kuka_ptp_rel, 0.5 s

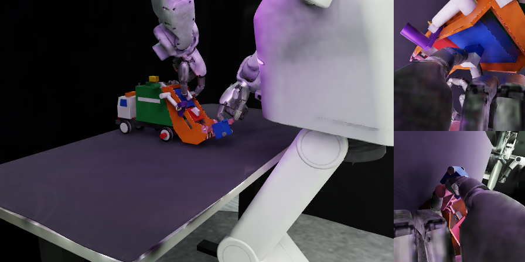R joints 92 -50 -39 106 -44 -5 -5, 304 -65 70, -46 70 -55, -79 -4 61, 12, tips -36 -85 195, -33 -103 194, -18 -75 99, 1 -78 91, 19 -87 80. L joints 124 -19 -52 97 -123 -15 12, 421 8 150, 34 2 -94, 4 -100 -1, 10, tips -39 86 193, -38 104 193, -17 75 101, 3 76 93, 21 82 84. Camera -227 922 338, 54 -80 -26, -83 -56 0

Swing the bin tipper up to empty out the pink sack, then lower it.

R: PTP_REL {A1 -0.92, A2 0.67, A3 -0.10, A4 -0.90, A5 -0.20, A6 -0.53, A7 0.56}
R: GRIP(0.0)
L: GRIP(0.0)
